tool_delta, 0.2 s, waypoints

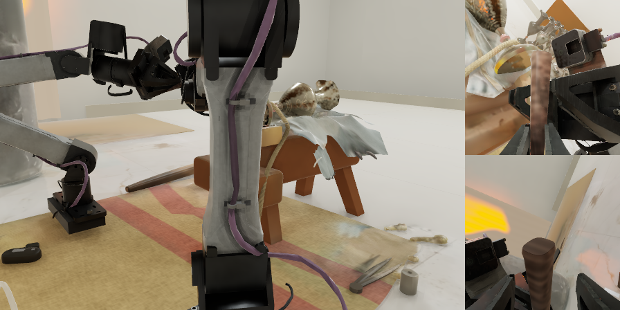R -79 46 823, -26 -2 97, 40 91 13, 40. L -118 51 828, 96 14 -25, -10 -67 -74, 9. Camera 388, 0 25 97, 100 0 0

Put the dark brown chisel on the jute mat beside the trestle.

R500497503502500499499 L500500500500500500491
